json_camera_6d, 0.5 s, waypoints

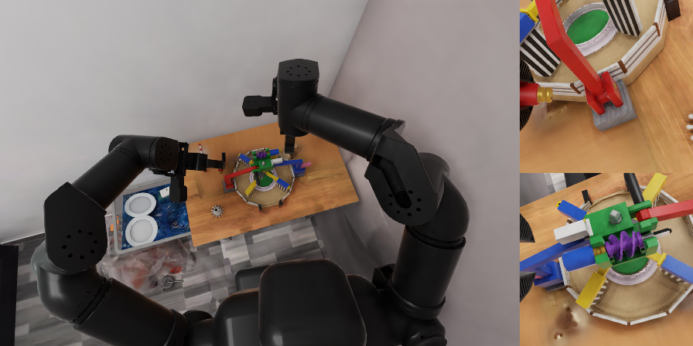R 92 -82 758, 6 52 85, 10 -85 51, 24. L -141 -28 860, 55 6 84, -83 -8 55, 18. Camera 908, -1 -31 -95
{"right": {"position": [0.092, -0.082, 0.758], "rotation": [-0.993, -0.054, 0.107, 0.102, -0.854, 0.511], "gripper": 0.024}, "left": {"position": [-0.141, -0.028, 0.860], "rotation": [-0.096, 0.995, -0.006, -0.833, -0.077, 0.548], "gripper": 0.018}}

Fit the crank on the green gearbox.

{"right": {"position": [0.092, -0.082, 0.757], "rotation": [-0.993, -0.054, 0.108, 0.102, -0.853, 0.512], "gripper": 0.024}, "left": {"position": [-0.133, -0.029, 0.845], "rotation": [0.247, 0.964, -0.099, -0.815, 0.262, 0.516], "gripper": 0.000}}
